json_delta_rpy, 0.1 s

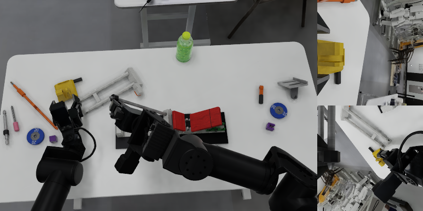R 493 125 262, 67 51 -54, 1 72 69, 14. L 606 337 59, 90 28 -34, 30 -95 0, 65. Camera 154 25 1107, 37 -2 -93, -6 -100 0

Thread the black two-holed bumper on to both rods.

{"right": {"position": {"x": 0.0, "y": -0.9, "z": -1.0}, "grip": 0.00}}
